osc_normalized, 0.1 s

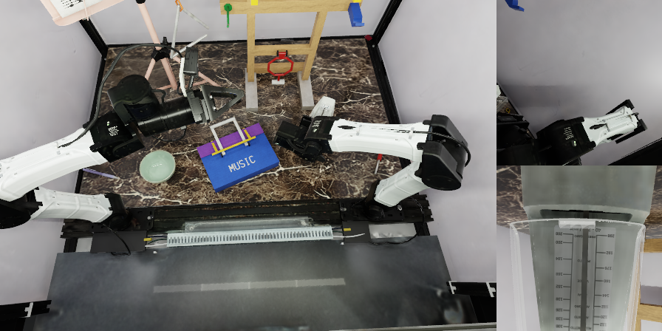R 246 -238 146, 75 -37 -55, 43 90 -2, 62. L 158 16 417, 29 -96 1, -53 -15 83, 75. Camera -189 -3 878, 38 -1 -92, -4 -100 -1

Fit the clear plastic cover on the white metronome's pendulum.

[0.013, -0.008, -0.003, 0.010, 0.016, -0.003, 0.53, 0.000, 0.000, 0.000, 0.000, 0.000, 0.000, -0.58]
